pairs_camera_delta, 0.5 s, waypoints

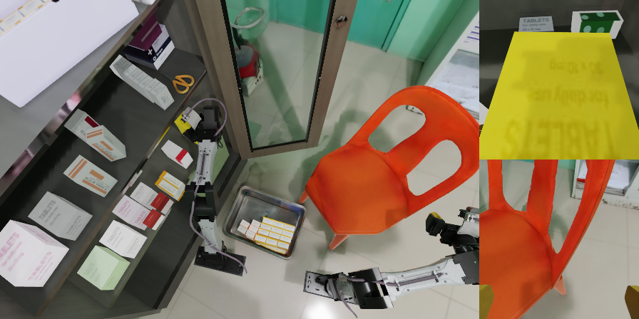R 657 184 881, 28 -53 80, 96 16 -23, 94. L -206 -142 1229, -62 -22 75, 58 -77 25, 58. Camera 1257, -11 -39 -91

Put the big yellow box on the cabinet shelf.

R: rotation rx=+0.0 ry=+0.0 rz=+0.0 | L: position x=-4 y=+9 z=+11 rotation rx=-1.6 ry=-1.1 rz=-0.4 grip=-8
